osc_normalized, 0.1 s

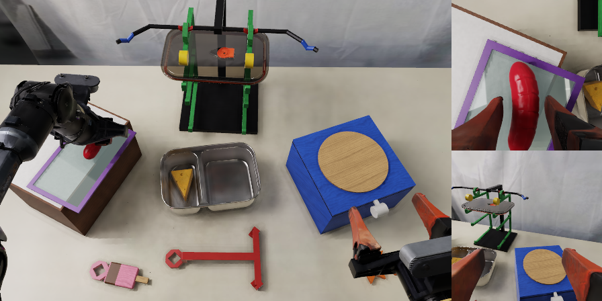R 189 -250 328, 97 20 -17, 20 -98 3, 89. L 403 242 176, 31 -2 -95, -6 -100 0, 45. Camera -20 -20 849, 50 0 -86, 1 -100 0

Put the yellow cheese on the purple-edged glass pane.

[0.000, 0.000, 0.000, 0.000, 0.000, 0.000, -0.74, -0.006, 0.000, 0.012, 0.000, 0.000, 0.000, 0.11]
